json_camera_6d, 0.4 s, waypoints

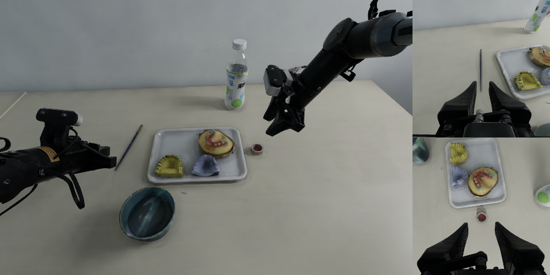R 161 -36 532, -44 61 66, 9 -70 71, 52. L -247 30 489, 16 -9 98, 98 13 -15, 26. Camera 464, -2 -71 -71
{"right": {"position": [0.161, -0.036, 0.532], "rotation": [-0.895, -0.369, -0.251, 0.090, -0.700, 0.708], "gripper": 0.052}, "left": {"position": [-0.247, 0.030, 0.489], "rotation": [0.114, -0.987, -0.112, 0.980, 0.131, -0.152], "gripper": 0.026}}

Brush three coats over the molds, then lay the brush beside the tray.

{"done": true}
